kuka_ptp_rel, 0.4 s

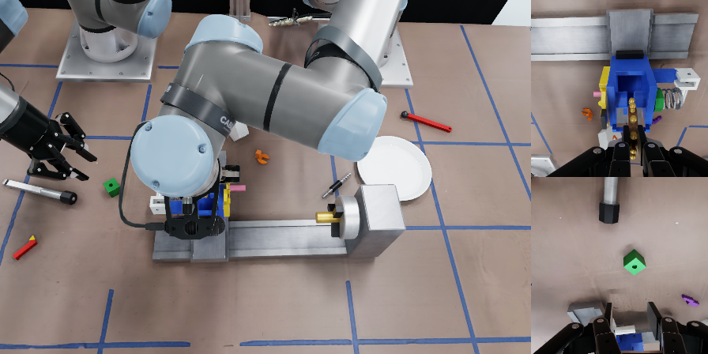R joints 66 -88 123 -117 -61 73, 476 -301 128, 8 48 -87, -99 16 0, 43. L joints -113 -132 -49 -112 80 -22, 542 -55 206, -42 -1 -91, 2 -100 0, 10. Camera 869 17 792, -49 6 -87, 2 100 5

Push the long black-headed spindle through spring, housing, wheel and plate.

R: PTP_REL {A1 -0.91, A2 1.41, A3 0.20, A4 -2.26, A5 -2.29, A6 0.32}
R: GRIP(43.4)
L: GRIP(0.0)
